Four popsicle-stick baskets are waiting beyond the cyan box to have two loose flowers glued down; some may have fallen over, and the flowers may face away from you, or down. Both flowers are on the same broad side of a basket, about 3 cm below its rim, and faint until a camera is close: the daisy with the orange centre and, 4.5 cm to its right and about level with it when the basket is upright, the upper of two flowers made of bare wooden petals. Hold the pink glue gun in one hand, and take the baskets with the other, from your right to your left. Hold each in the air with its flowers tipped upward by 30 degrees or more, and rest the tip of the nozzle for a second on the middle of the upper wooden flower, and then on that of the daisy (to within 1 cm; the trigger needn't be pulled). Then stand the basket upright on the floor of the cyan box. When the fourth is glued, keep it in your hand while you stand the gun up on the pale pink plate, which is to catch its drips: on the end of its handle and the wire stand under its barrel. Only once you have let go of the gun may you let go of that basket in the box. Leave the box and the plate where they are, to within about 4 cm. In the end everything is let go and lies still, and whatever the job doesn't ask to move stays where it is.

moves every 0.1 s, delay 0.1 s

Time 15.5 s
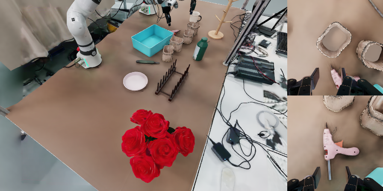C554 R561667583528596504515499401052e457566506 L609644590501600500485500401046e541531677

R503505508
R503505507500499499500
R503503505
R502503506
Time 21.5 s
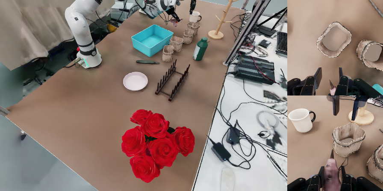C554 R583659589567572517525500403034e456571513 L609644590501600500485500401036e541531677

R487487476496507502490
R486488470496508503490
R486483469496509503490
R486485471496508503490
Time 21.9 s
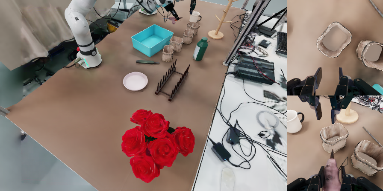C554 R578652579565575506514495401034e451560511 L609644590501600500485500401036e541531677

R487488474496507504490
R487489473496508504490
R487487471497508506490
R485486470498507507490 L500501500
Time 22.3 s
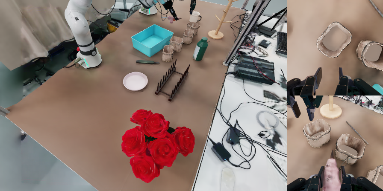C554 R573647567561579494502490400034e445552508 L609644590501600500485500401036e541531677

R486488471498507507490 L499501499
R486488471498506507490 L497501496501501499500
R485488472499506508490 L494501492
R486487471500506508490 L493502490501500498500
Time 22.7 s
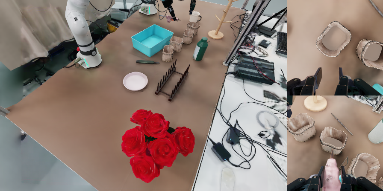C554 R567643555551585486493488401034e441545503 L608645589501600501485501401036e541531676

R487487472501505508490 L491504485502500497500
R486489475502504508490 L487504481502500496500
R487488473503503509490 L484504476502501495500
R487487472503503508490 L485504477502501495500
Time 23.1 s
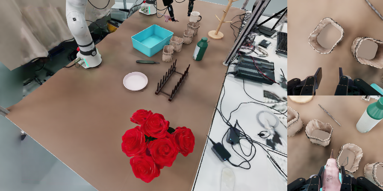C554 R561638543539591484487488402034e437540497 L603646582506600503484504401036e540532673

R486488472504503509490 L484505476502500495500
R485488472505502509490 L482506473502500495500
R486487473506501508490 L481505473502501494500
R486486472507501507490 L482505474502501494500
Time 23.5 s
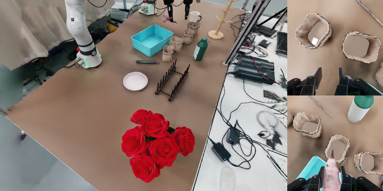C554 R556633530527596489484493402034e433535491 L595648572513599505483507402036e538534667

R484488473508501507490 L482504474502500494500
R486488473508500507490 L483505474501500495500
R487487472508499506490 L482505473501501495500
R486487473509499505490 L482505474500501494500
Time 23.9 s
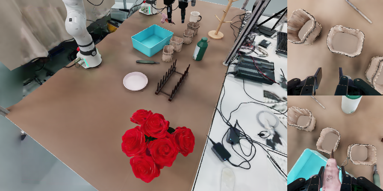C554 R550628518517599499483502401034e427531485 L586650561522597506482510402036e535538661

R486487473509499504490 L482504474500500494500
R485487473509498503490 L482505474500500494500
R486487473510497503490 L483505473500501494500
R486488473510498502490 L482505473500501494500
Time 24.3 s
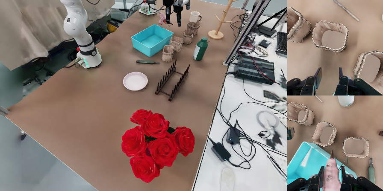C554 R544623506511598513484515402034e421528480 L578652550530595505482511402036e532542654

R487487472510498501490 L481505474499500495500
R486487473509497500490 L483504473499500495500
R486487473509497500490 L483505474499501495500
R486487472510497500490 L481505473498501494500
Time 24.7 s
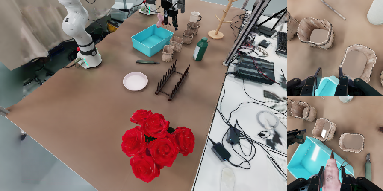C554 R538618494510596527487528405034e415526477 L570654539537593502481510402036e528548647

R487487473510496499490 L481505473498500494500
R487487473510496498490 L483504474498500495500
R487487474509497498490 L483505473498500495500
R487488475509497498490 L483505472497501495500
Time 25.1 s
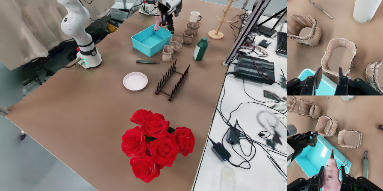C554 R533613482510591541492542410034e411525474 L561656527544590499480508402036e523555641

R488489476508497497490 L482505473497501495500
R490490480507497497490 L485504478498500496500
R492491484505498498490 L489503481498500496500
R494493489504498499490 L489503481498500497500
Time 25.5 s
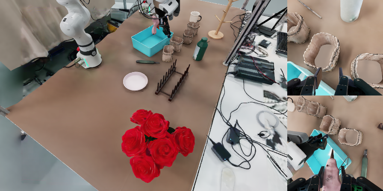C554 R528609473512585551497552415034e408525472 L553658517550587494479505402036e519563636

R496495491503499499490 L488504482498500497500
R498497495 L492503487
R499497497501499499490 L495502489498500498500
R498497497 L496501490
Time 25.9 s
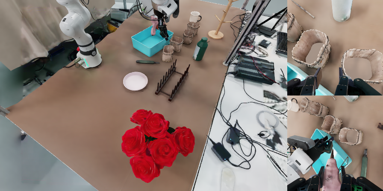C554 R527608469512583555499555416034e408525471 L548659511553585491478503402036e516570632

R498497495 L494502491499500498500
R498497497501500500490 L496502494
R499498500 L498501495
L499501495499500500500
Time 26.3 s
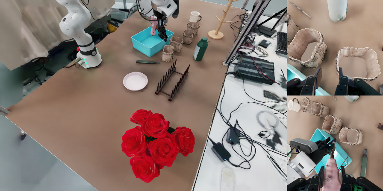C554 R526607468512582556500556417034e408525471 L546660508554583490478502402036e515574631

L497502494
L496503495499500499500
L496502494
L498501497
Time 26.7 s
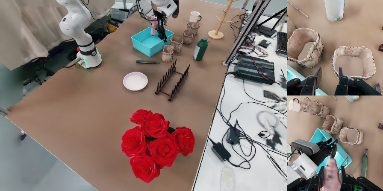C554 R526607468512582556500556417034e408525471 L544660505555583488477501403036e514576630

hold
L502501500
hold
hold
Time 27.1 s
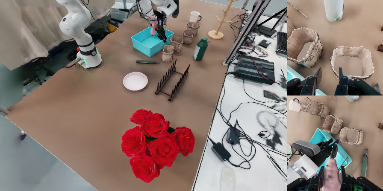C554 R526607468512582556500556417034e408525471 L544660505555582488478501403036e514577629

hold
hold
hold
L503503500500500503500
L505505499501500506500
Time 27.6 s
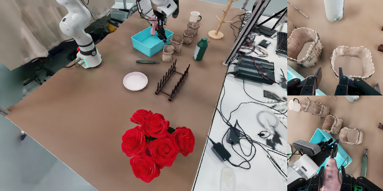C554 R526607468512582556500556417034e408525471 L544660505555583488478501402036e515578629

L511508497502501511500
L513511496503501514500
L514516496503501514500
L512517495503501513500
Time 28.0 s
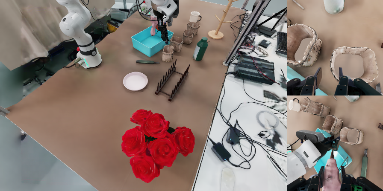C554 R526607468512582556500556417034e408525471 L549664504541591491477501403036e521580628

L504510497501501507500
L502508498
L499510500500500500500
L503513499
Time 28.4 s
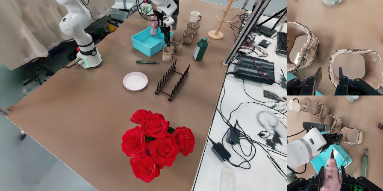C554 R526607468512582556500556417034e408525471 L551669503532595493476500403036e526586626

L506511498
L503507498500500501500
L500505499
L501506499
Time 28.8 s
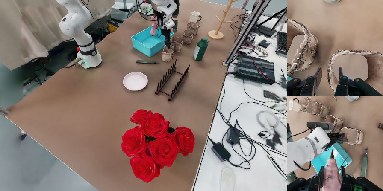C554 R526607468512582556500556417034e408525471 L553674503531595493477501403036e527589626

L502508499
L501507499
L501504499
hold
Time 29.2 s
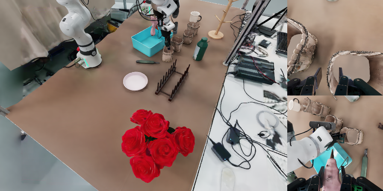C554 R526607468512582556500556417034e408525471 L554676503531595493477501403036e527591625

hold
hold
hold
L500500500500500500464
L500500499500501500464
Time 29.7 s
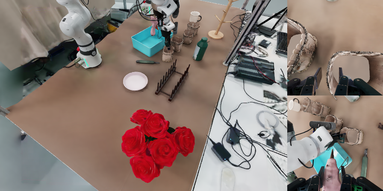C554 R526607468512582556500556417034e408525471 L554676503531595493477501403034e527591625

L500500499500501500467
L500500500500500500477
L500500500500500500488
L500500500500500500494
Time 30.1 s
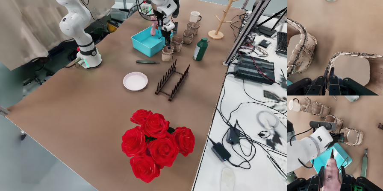C554 R526607468512582556500556417034e408525471 L554676503531595493476501403006e527591625

L500493500500500500494
L500486500500500500494
L501477502499504501494
L502473503498507501494
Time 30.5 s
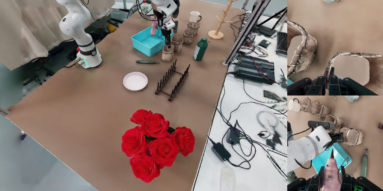C554 R526607468512582556500556417034e408525471 L554673502530595492475500403006e528588626

L505478506496511502494
L507484507495515502494
L507490509494517502494
L508490509494518502494
